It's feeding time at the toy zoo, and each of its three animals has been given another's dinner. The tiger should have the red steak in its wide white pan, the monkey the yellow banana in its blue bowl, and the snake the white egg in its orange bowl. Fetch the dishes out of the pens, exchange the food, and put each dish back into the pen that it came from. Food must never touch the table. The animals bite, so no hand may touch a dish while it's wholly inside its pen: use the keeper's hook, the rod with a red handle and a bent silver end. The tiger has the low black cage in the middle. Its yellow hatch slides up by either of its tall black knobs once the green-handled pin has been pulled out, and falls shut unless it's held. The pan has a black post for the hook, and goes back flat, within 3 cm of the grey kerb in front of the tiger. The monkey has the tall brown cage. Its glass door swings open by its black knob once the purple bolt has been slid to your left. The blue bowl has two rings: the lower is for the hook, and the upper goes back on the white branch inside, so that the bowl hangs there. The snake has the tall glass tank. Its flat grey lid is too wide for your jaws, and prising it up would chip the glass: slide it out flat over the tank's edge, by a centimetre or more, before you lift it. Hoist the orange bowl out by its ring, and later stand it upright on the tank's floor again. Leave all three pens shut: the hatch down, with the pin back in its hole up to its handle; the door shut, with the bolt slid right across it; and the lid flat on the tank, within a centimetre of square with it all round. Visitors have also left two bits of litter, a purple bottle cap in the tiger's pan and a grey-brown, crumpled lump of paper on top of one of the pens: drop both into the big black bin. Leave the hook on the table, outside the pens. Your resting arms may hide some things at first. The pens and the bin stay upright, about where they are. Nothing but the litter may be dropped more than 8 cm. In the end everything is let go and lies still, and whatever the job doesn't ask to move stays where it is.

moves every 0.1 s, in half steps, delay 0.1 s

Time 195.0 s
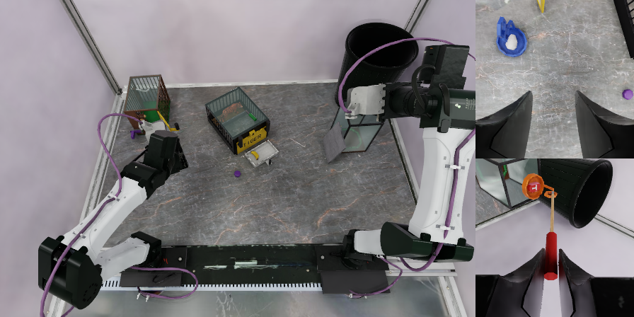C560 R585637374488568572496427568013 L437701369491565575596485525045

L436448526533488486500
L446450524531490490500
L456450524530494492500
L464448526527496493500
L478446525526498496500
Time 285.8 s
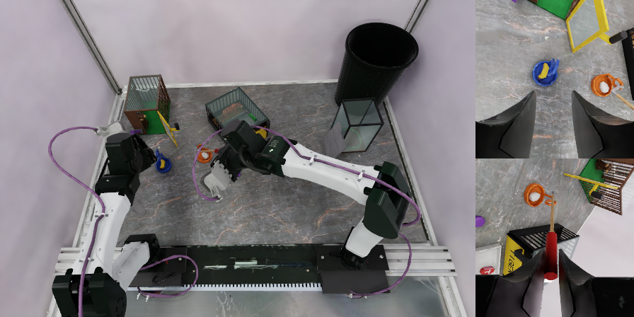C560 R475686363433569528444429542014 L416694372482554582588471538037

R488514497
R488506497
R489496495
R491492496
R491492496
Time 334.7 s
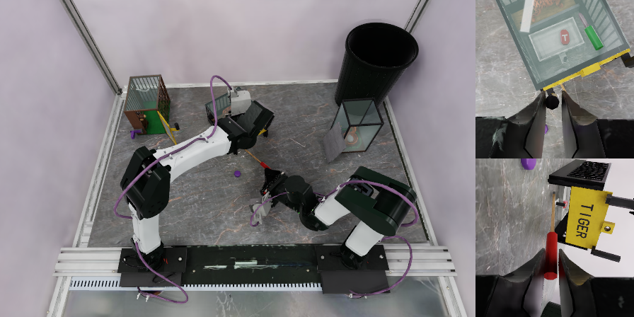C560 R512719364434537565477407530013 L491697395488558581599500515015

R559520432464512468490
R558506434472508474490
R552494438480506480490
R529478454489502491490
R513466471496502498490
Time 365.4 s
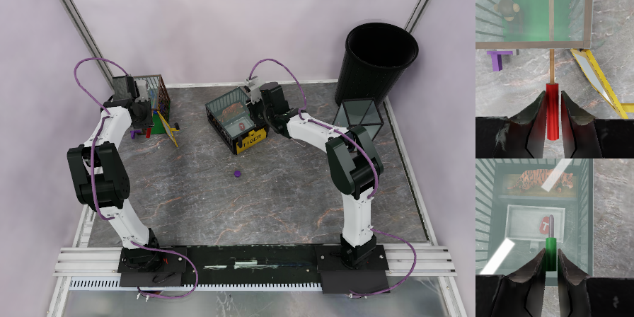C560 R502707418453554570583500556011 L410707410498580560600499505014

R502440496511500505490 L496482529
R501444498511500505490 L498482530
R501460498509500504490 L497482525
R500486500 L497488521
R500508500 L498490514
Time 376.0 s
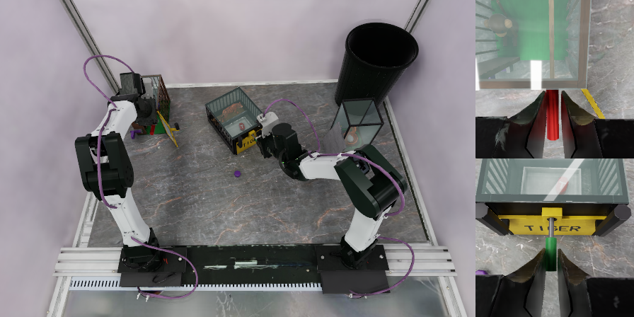C560 R507715395451541577584500554011 L411712416498582557600500504014

L498492499
L498492499
L498492499
L498492499
L498494499
L500496500
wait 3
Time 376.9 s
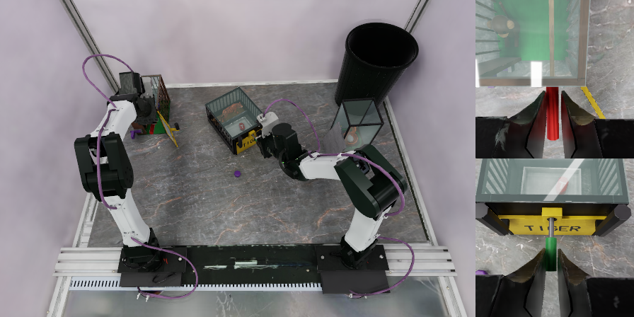C560 R507715395451541577584500554011 L411711416497581558600500505014

R497498501
R497498503
R494498508
R492498514
R492498514504500502490
R488500517
R488500517
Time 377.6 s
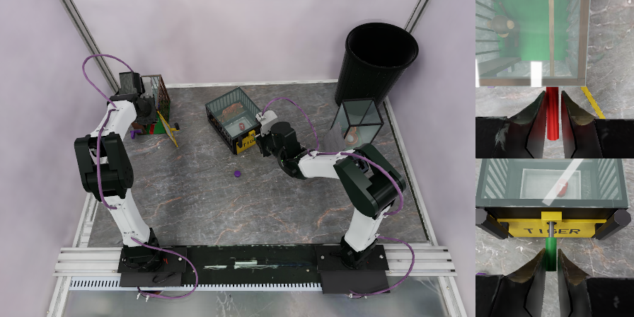C560 R507715397451541577584500554011 L411711416497581558600500505014

R488498517
R489498519
R489500519
R490500517
R490500513
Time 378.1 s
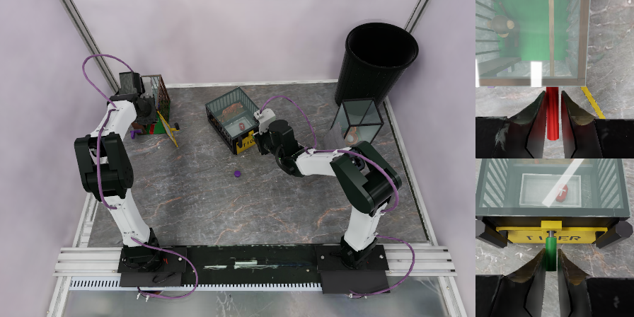C560 R505715399451541577584500553011 L411711416497581558600500505014

R491500509
R494500508
R494500508
R497500507
R496500505
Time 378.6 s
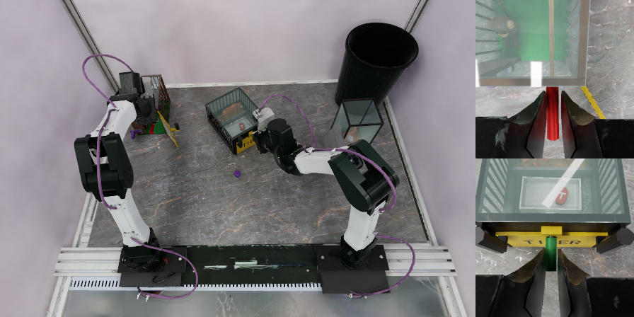C560 R504715400451540577584500553011 L411711416497581558600500505014

R496500505
R496500505
R498500505
R498500505
R498500505
R497498503504500502519 L499506487
R497500503504500502519 L501512474500498500490
R497500503504500502518 L503516453503498499490
R503506499 L505508439506496501490
R504510495 L504494432511496500490
R504512495 L504484432514496502490
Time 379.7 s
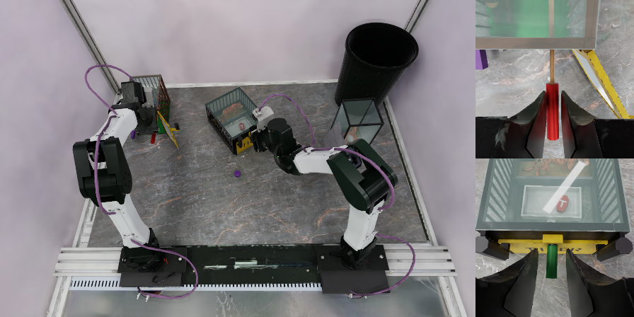C560 R503713401450537578584500554030 L412715405497584555600500506014

R505512494 L501484454514498502490
R509506489 L501492450511500500490
R514498484 L499498443506500501490
R514496482 L499506434
R521484472 L501504424500504500490
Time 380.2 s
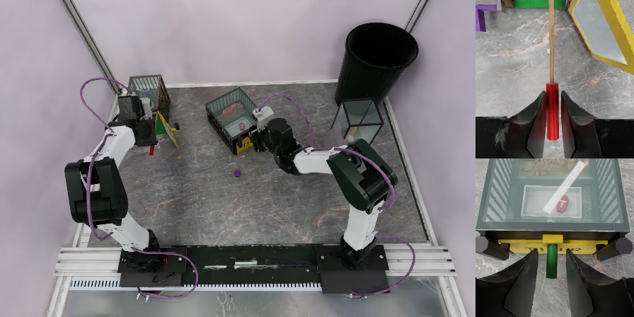C560 R503714401450537578584500554030 L413714394496582558600500507014

R528472462 L499504423500506500490
R534460454 L498512411496506500490
R527464464 L498514431494506499490
R540472461496504498500 L495516428493506497490
R557484456494508499500 L493518422494506495490
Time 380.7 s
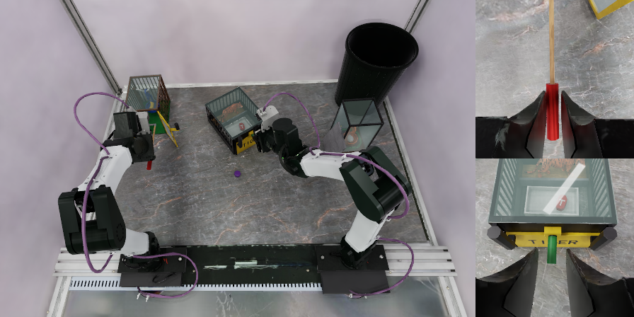C560 R506706397450535579584500554030 L413713380496581558600500506014

R566492451492510499500 L492522415494506495490
R579486452492514503500 L486518428501500498490
R588484460494518508500 L482516448507496499490
R600492457491522509500 L473522457511490500490
R579502465490518507500 L477520474511492500490
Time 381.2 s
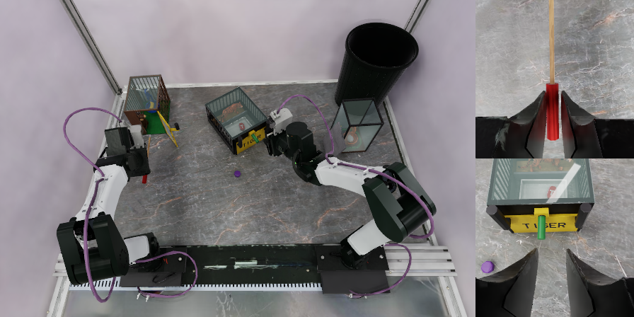C560 R519702390454535582588502548030 L409715366494581559599499511014

R574500463490516508500 L474522480510486502490
R574502461491516509500 L471526481510480502490
R592506451489518510500 L465536471510472502490
R573506458490514508500 L468530475508474501490
R570504461489514510500 L467532481510476502490
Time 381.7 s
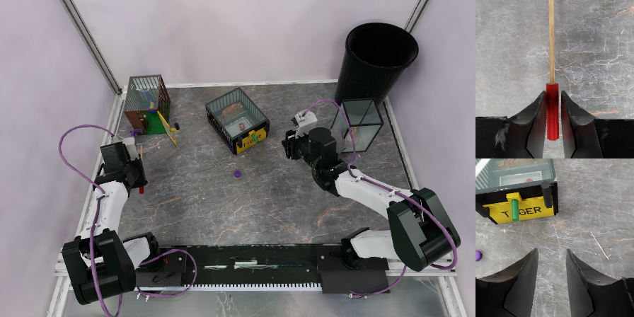C560 R534698385462532587592506538030 L405720360487578561598500522014

R570510457487514510500 L467536485512476503490
R586518449484516511500 L465548480512476503490
R568518456487514510500 L472538485509480504490
R563514456486512511500 L479532497507486503490
R562522453484510511500 L486528507505492502490
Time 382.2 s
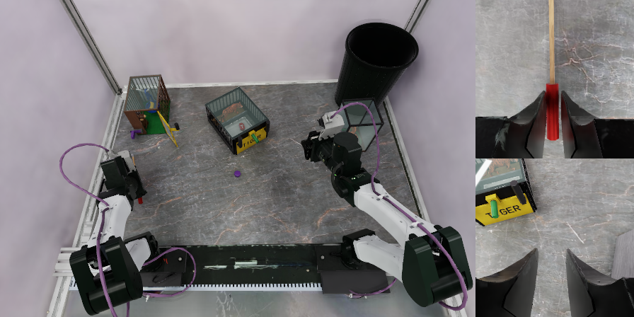C560 R547693381469529591595511529030 L401726355479576561594500533014

R578524447484514512500 L489538504
R564524454484512511500 L494538499
R556524453484510511500 L495536498
R556528453482508512500 L494528499502498501490
R572528447481512513500 L494532499
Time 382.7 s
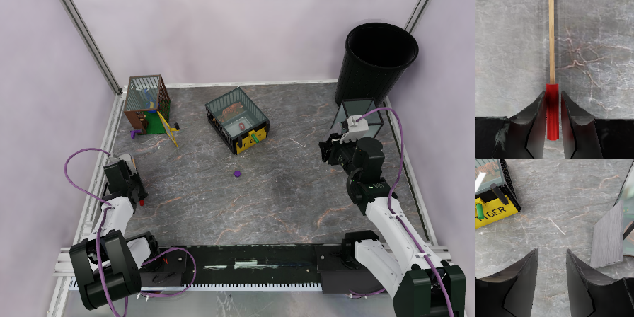C560 R561691375476529593597516520030 L401731356478576562594500534014

R557524456485510513500 L495528498498498499490
R547526453485506513500 L495526496
R545528454485504515500 L495520496
R561526451482506516500 L496520494498498499490
R547524460485504513500 L497520492
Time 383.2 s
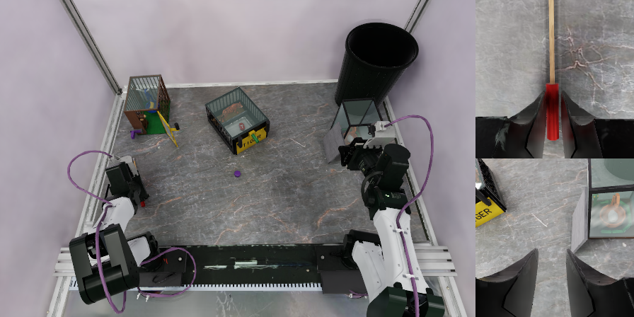C560 R575689370486529595597522508030 L401734355478576561594500534014

R525528474489498510500 L497506503500500500490
R514526489493496510500 L498494514504504502490
R504544511495496506500 L498492514504504502519
R503566528495498506500 L498492514504502502519
R489580539497496503500 L496494514504502502518
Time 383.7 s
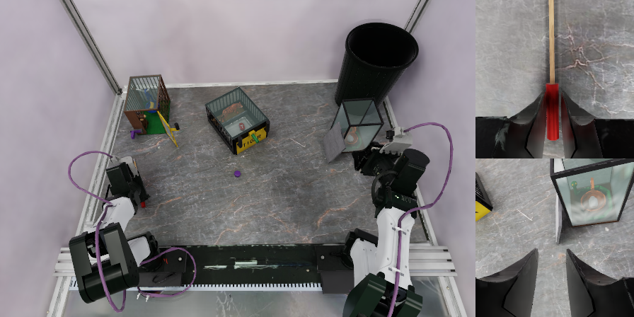C560 R584693368489532594596527502030 L401734355478576561594500534022

R487582544 L496494514
R491556540 L496494514
R500532535509504500500 L496494514
R504510521511504500500 L495484502498498499500
R503496512511504500500 L493476490494494499500
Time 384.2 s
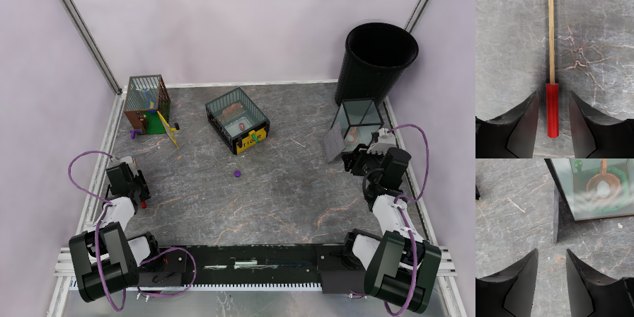C560 R581708374485537592596529504030 L401734355478576561594500534031

R499498502506502501500 L502450496494492499506
R497506497 L513434499494492499506
R495512491 L529432513494490499500
R495516491496502505500 L540440524492490499500
R495514491496502505500 L540456524490488498500
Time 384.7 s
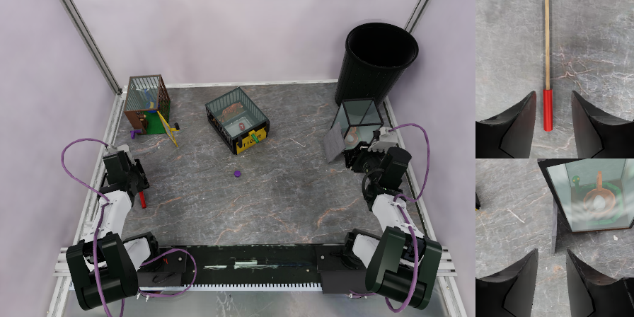C560 R582706376486532594596527505030 L403722361477574563594500534037

R496508494 L537462525489486500500
R497502497 L534460526491486500500
L536454532493486501500
L522468519495488502500
L520468518494488504500
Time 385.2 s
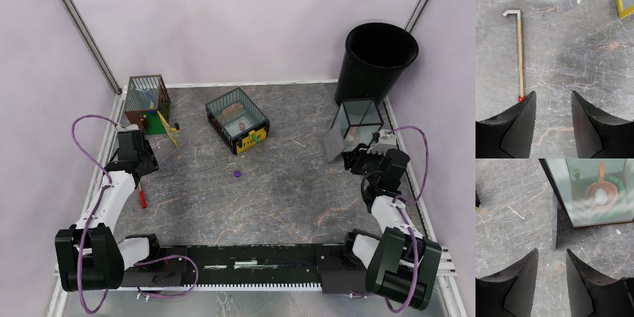C560 R582707375487533593596529503030 L413709372477574564594499535037

L522468519492488503500
L532456532494490504500
L524466524494490504500
L521466521494490504500
L522468519494490504500
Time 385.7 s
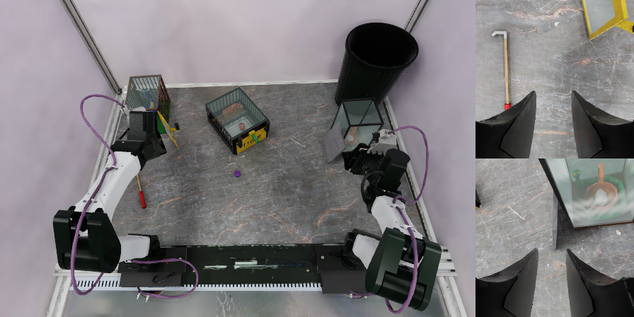C560 R582707375487533593596529503030 L419702380475573564593499537037

L530456531496492505500
L522466523496492505500
L525472527496492505500
L528480530496492505500
L532482536496492505500
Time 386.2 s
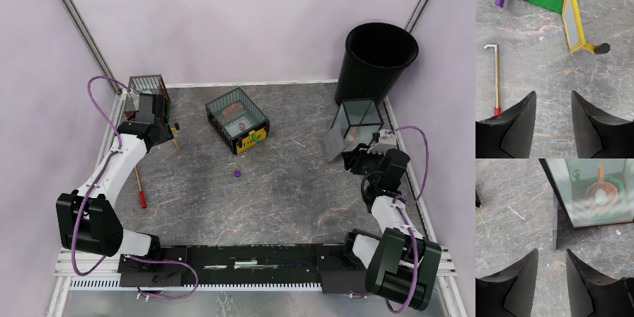C560 R582707375487533593596529503030 L426693389474572565593499538037

L534490537498494504500
L524498530498494504500
L518504523498494504500
L515506520498494504500
L512504516501494503500
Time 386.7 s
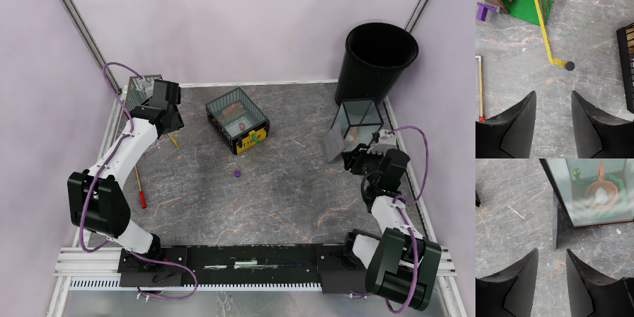C560 R582708375486534593596529503030 L434692398475571566593498537037

L509502515
L502500510
L504498511
L505502509500498504500
L508504510
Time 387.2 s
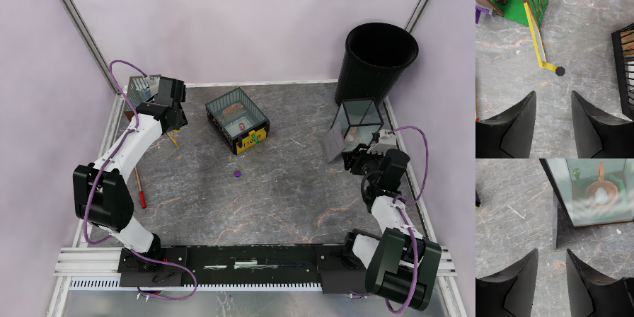C560 R582708375486534593596529503030 L435692400475571566593498538037

L510506511
L507504510
L501500507
L498498504
L497496503
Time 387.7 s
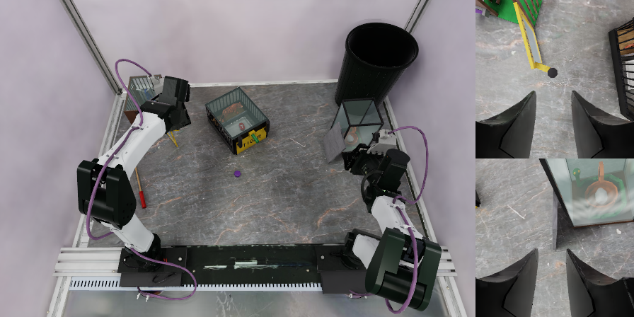C560 R582708375486534593596529503030 L438694401475572565593499536037

L497496503
L497496503
L497498501
hold
hold
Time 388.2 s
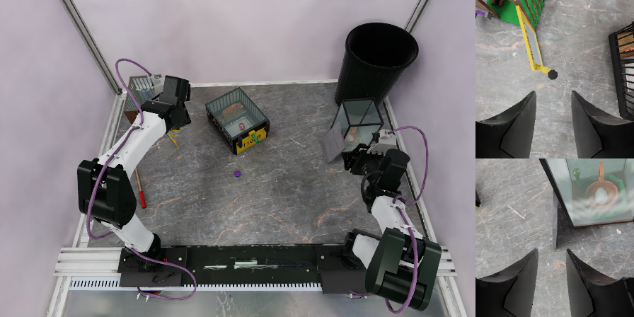C560 R582708375486534593596529503030 L437693401473570566592500538037

hold
hold
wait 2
R499500506 L497514507498502499500
R501502513503502499500 L497528516501504498500
R500500529 L491542525
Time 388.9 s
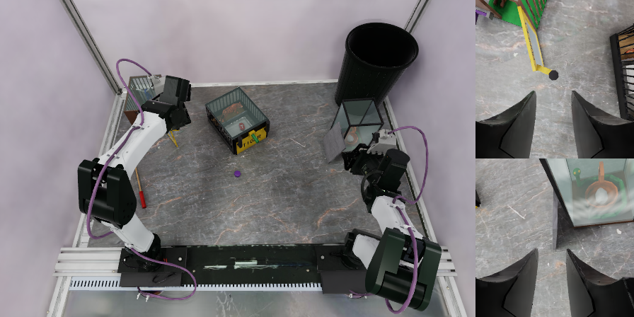C560 R581708375486534593596529504030 L437694402473570566592500539037

R503498543505504498500 L489552530501506498500
R505492537508504497500 L486550518496506500500
R507482547512506497500 L483548519496504500500
R510474551515506496500 L486542518
R509476548513504495500 L488536512498504499500
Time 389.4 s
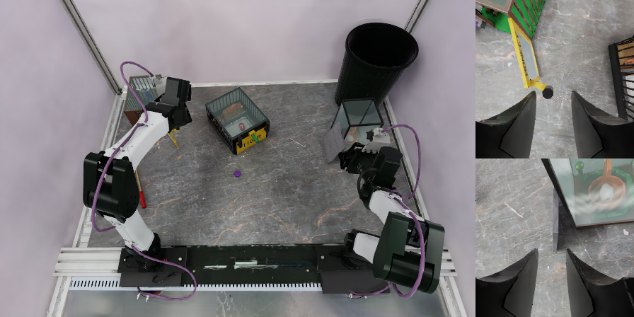C560 R580712379486536592596529503030 L437698407473568568592499538037

R508482541511504496500 L488536503496504498500
R509484535511504496500 L489534495494504499500
R506488531510504498500 L489532491491504500500
R505492528507504499500 L490534489489504500500
R506488527510504498500 L490534487489502500500
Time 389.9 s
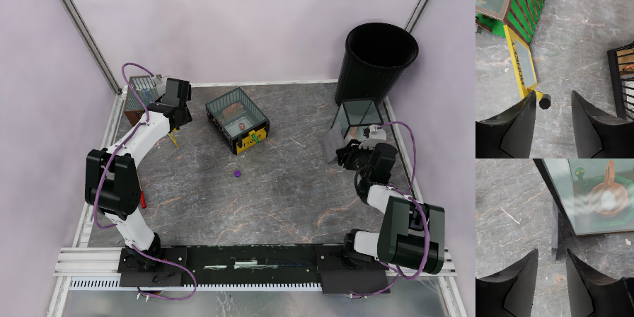C560 R579714383487536592596528503030 L436700409473568569592498539037

R506488525507504499500 L490532487489502500500
R506490525507504499500 L489528486489502500500
R505492522507504499500 L489528486491502500500
R506488520507502499500 L489526486491502500500
R507482519507502499500 L489526486491502500500
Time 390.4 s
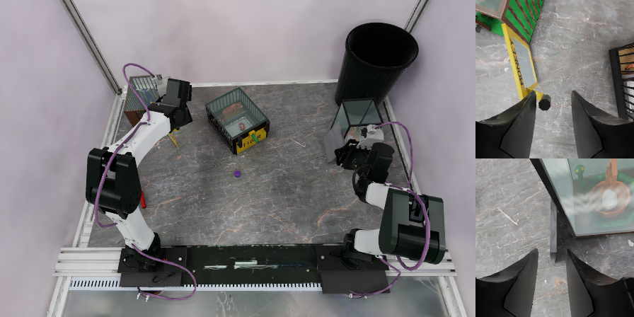C560 R579716384487537592596528502030 L436701409473568568592499539037

R508480517507502499500 L490524487491502500500
R508480517507502499500 L493518490494504499500
R508480517507502499500 L499510493
R507482514507502499500 L500506496
R505488509
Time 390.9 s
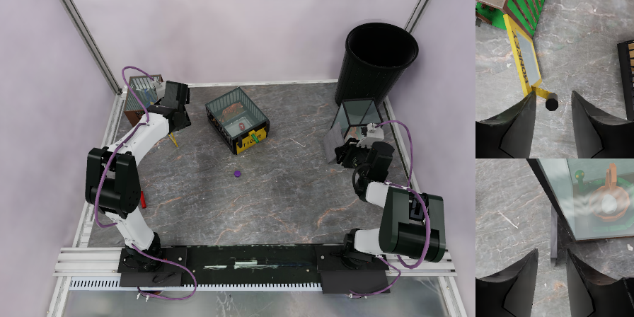C560 R579714386487535593596527503030 L435705407474571565593500537037

R503496503 L501494503
L499494502
L499494502
L499494502
L499494502
L499494502
L499494502
L499494502
L499494502
L500496500
L500496500
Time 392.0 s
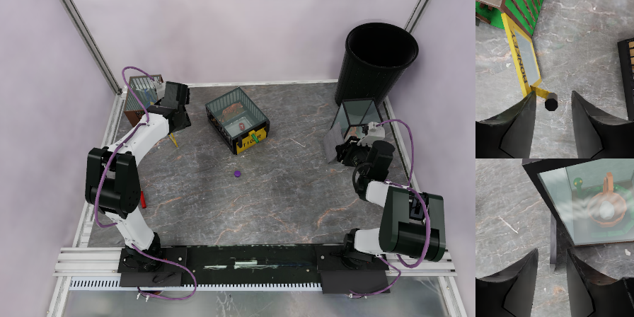C560 R580714386488534593596527502030 L435705408474571565593500537037

L500496500
L500496500
L500496500
L500496500
L500496500
L500496500
hold
R500502500500500500470 L500496500500498500462
R500502500500500500470 L500496500500498500462
R500502500500500500481 L500496500500498500475
R500502500500500500495 L500496500500500500488
R500502500500500500495 L500496500500498500487
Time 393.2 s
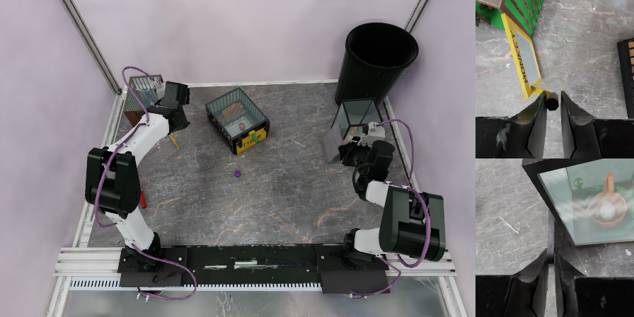C560 R580714386488534593596528502006 L435705408474571565593500537013

R500502500500500500495 L500496500500498500487
hold
hold
hold
hold
hold
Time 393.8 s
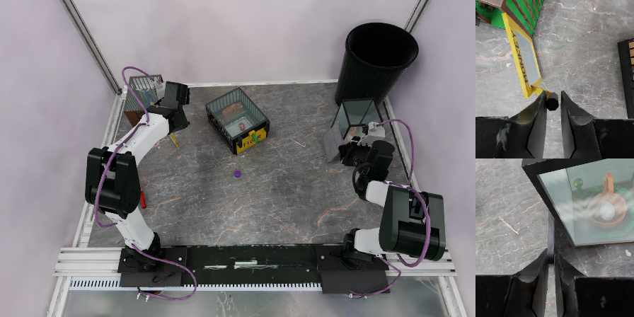C560 R580714386488533594596528502006 L435705407474571565593500538013

hold
L501496503
L501496503
L503496503
L503496503
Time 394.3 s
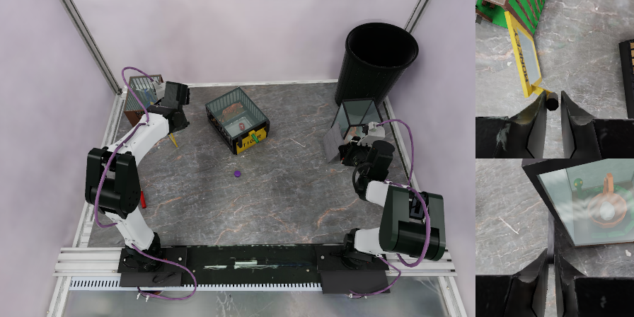C560 R580714386488533594596528502006 L435705407473571565592500539013

R501502494496502500495 L501494498502508501490
R498504490491506500495 L498490495504512500490
R490494489490506489495 L486490483504516500490
R483482488488506477495 L476492470504522500490
R465462491491504465495 L464492464504524500490
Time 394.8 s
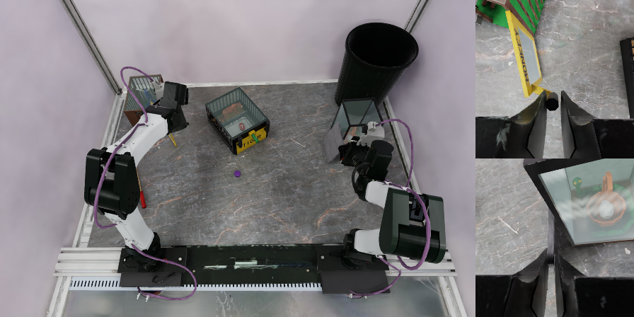C560 R579713386490535593597526500006 L433704406474572565593500537013

R455446497494502454495 L463494466504526500490
R471454500498504460495 L479494479506524501490
R478456499500506456495 L481496485506524501490
R486462496500508452495 L475496487506526501490
R477460496499508443495 L462496487506526501490
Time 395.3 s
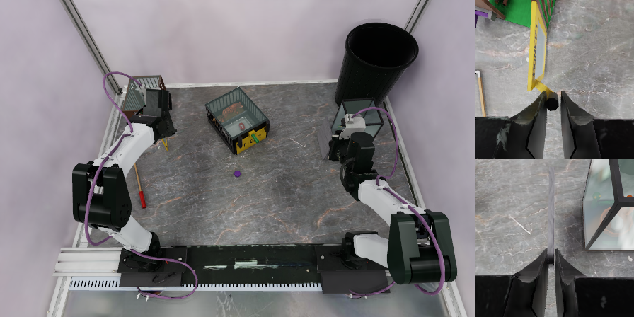C560 R569706386497539592600502502006 L425704400481573566596501528013

R467446501504504438495 L450498489506526501490
R478444501504506436495 L449498497506526501490
R485450500503510435495 L452500505509526500490
R487456499503510435495 L451490522513528501490
R485458500502510433495 L451480537517528501490
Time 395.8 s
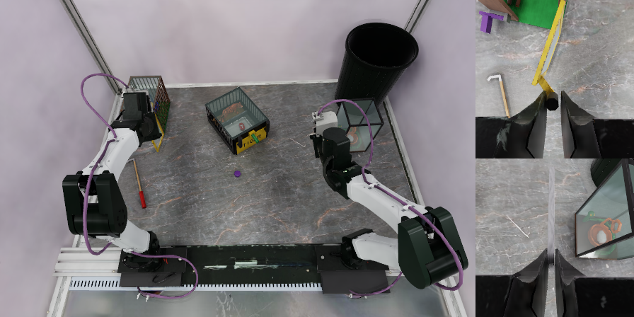C560 R557697387505535593595469506006 L414703397487574566598501519013

R483456499502510433495 L452480544517528501490
R482450501503508434495 L453480551515528500490
R486442502508508438495 L455484557513526501490
R491438505512510440495 L457488557511528500490
R500442504512510440495 L466492557509528500490
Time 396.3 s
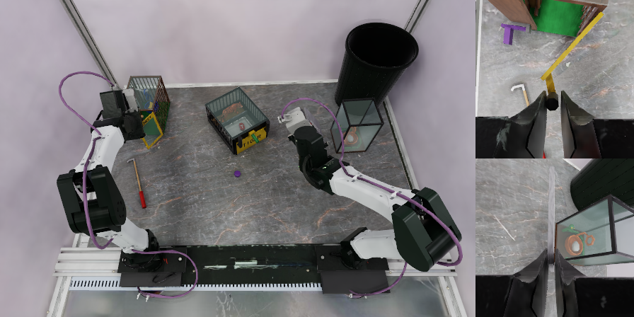C560 R550691387516530594577437507006 L402703400492574567599501511013

R502446505514508440495 L469494559509530500490
R508456501509508441495 L474496563509530500490
R511464496507508440495 L477496566510530498490
R512476492504506438495 L483496571510528498490
R511484490502506437495 L487496573510528498490
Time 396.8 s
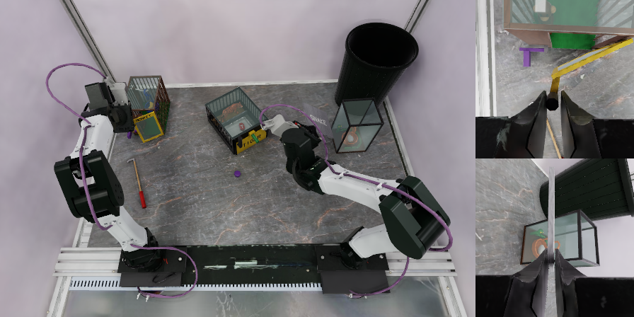C560 R549686389524520595554416504006 L395703407498575566600500503013

R512486488501504435495 L493494565510524498490
R510486487502506433495 L497492556512520499490
R508480488503504435495 L502500536512516499524
R504474491504504438495 L504508526512512499524
R510476493503502444495 L504506521512510499521
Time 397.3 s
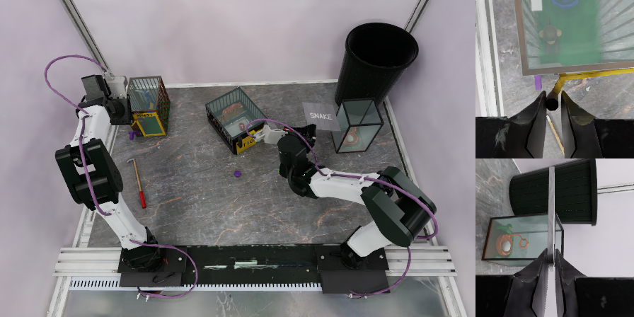C560 R548685389529508595517401504006 L393703414503574567600501495034

R514480498502500451495 L505508518511508496500
R533486499501496468495 L507512514507508494500
R552490501503494484495 L507514510504508495500
R571496503501492492495 L507516508504508495500
R582494502500492496495 L507516508504506495500
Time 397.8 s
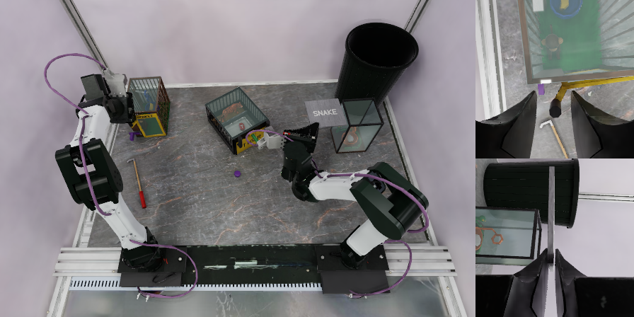C560 R552684389529503596498400504006 L392702416502573569600502495036

R583496500499490497495 L505496498502506495500
R581502501496490498495 L505478485500506496500
R556508501495488498495 L503478479497504497500
R555510500495488498495 L501462468499502497500
R557510499495488498495 L502440461504502500500
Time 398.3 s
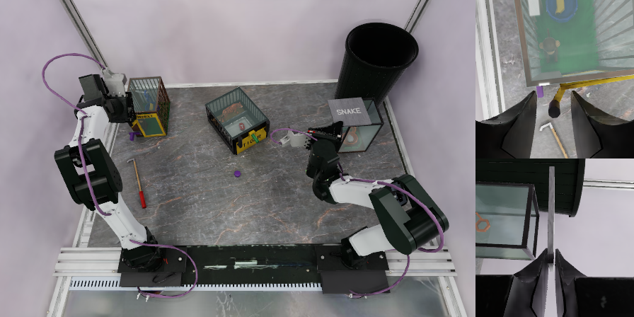C560 R570684389530503595498400504006 L393702416506571570600500492036

R549510498496490498495 L500438465507500499500
R554506498503494499495 L497450468522496501490
R548506500506494501495 L493480471531494499490
R541510501509496500495 L491520461539490496493
R536510503511502500495 L485532465548488495500
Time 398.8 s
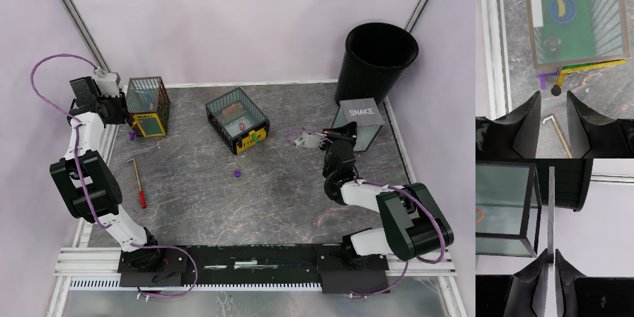C560 R582686389530503595499400504006 L392695410505564576600501493026

R511512505507500499495 L481524474558488498500
R500510504 L480508482568488500500
R499500497 L482494492567490502500
R500496496 L485484495561490501500
R501496494 L488476501553492500500
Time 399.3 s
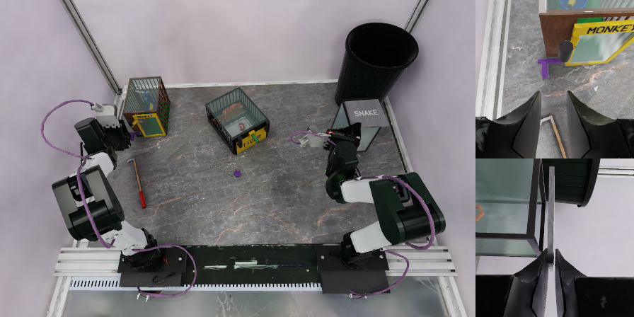C560 R585688391532501595499400501006 L389709400499541591600499502026

R501498494 L492474503544494500500
R501502494 L494484499533496499500
R501502494 L497500497521496498500
R500502496 L497514492510496498500
L499524488504496495500
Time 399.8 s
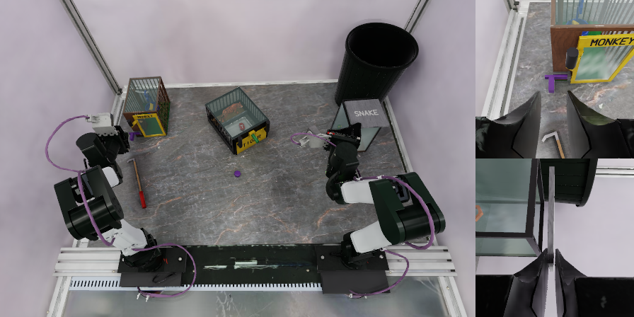C560 R585688390531501595499400501006 L387705400496523597600501504026

R501496498 L499528487
L498534484500496496500
L501532487498498495500
L502526490498498495500
L501522492498498495500
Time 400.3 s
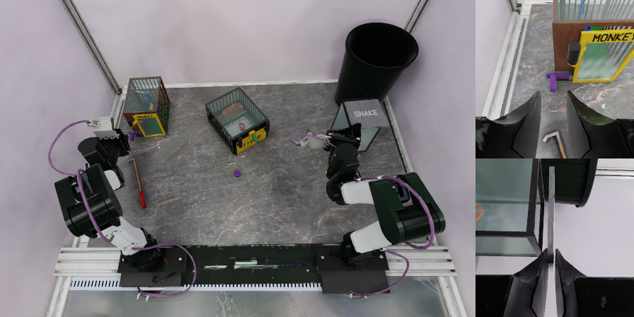C560 R585688390530500595499400501006 L387706400495520598600502505026

L502520490496498494500
L502524490496498494500
L503526488494498493500
L502524490496498494500
L502516495498498495500
